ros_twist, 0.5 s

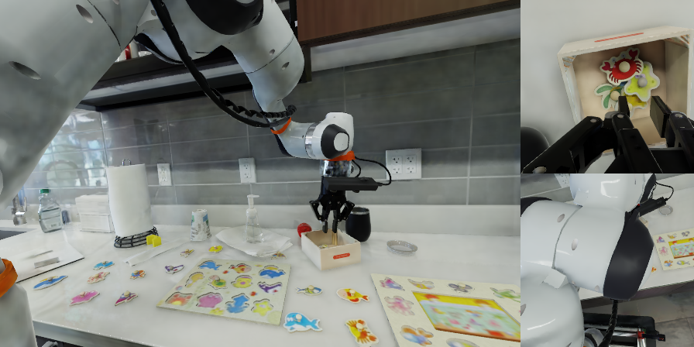R 647 -200 95, 0 10 -99, -52 85 9, 23. Camera -8 -313 352, 88 46 -11, 46 -89 -7

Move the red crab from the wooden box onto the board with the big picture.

twist: {linear: {x: -0.014, y: -0.015, z: -0.056}, angular: {x: 0.02, y: 0.00, z: 0.20}}
gripper: {position: 0.024}
